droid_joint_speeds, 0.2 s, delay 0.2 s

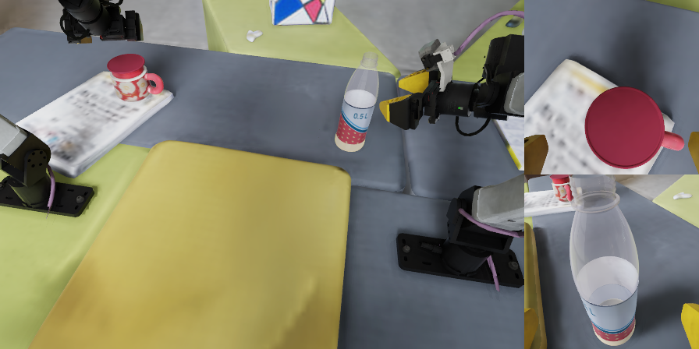R joints -5 62 27 -5 -63 -36, 256 -273 163, 42 86 -30, 90 -44 -2, 94. L joints -21 73 59 -40 -25 -29, 329 351 190, 64 21 -74, 29 -96 -1, 93. Camera -353 -117 558, 66 12 -74, 18 -98 0

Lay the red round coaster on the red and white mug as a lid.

[0.00, 0.01, 0.01, 0.00, -0.01, -0.01, 0.00, 0.00, 0.00, 0.00, 0.00, 0.00, 0.00, 0.00]
